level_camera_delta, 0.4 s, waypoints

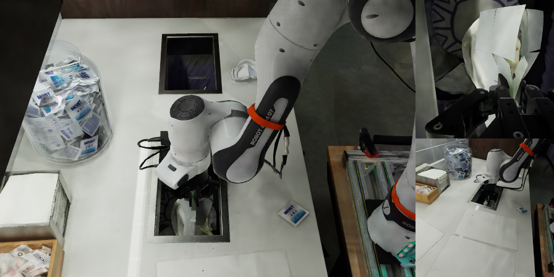R -35 970 593, 1 100 -2, 100 -1 3, 14. Camera 901, 0 77 64, 100 0 0

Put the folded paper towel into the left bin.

R490494504501501501486
